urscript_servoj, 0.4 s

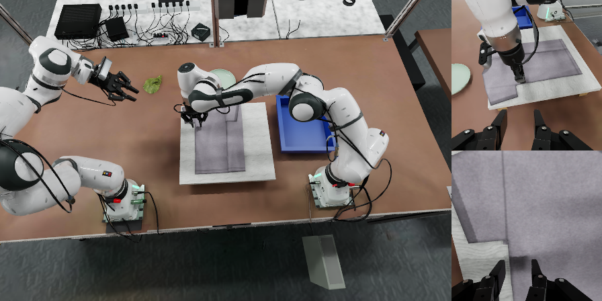R joints 43 51 29 -68 -13 110 71, 305 141 124, -19 -2 -98, -2 -100 3, 37. L joints -15 -32 18 -145 -36 101 114, 339 384 357, -15 -71 -69, -98 21 0, 37. Camera -286 29 1193, 38 -2 -93, -7 -100 0
servoj([0.7513, 0.8842, 0.5014, -1.1932, -0.2309, 1.9187, 1.2369]) # right
rq_move(151) # right
servoj([-0.2648, -0.5641, 0.3229, -2.5340, -0.6301, 1.7655, 1.9866]) # left
rq_move(151) # left

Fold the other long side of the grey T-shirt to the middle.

servoj([0.7451, 0.9196, 0.5151, -1.2106, -0.2288, 1.9753, 1.2336]) # right
rq_move(152) # left
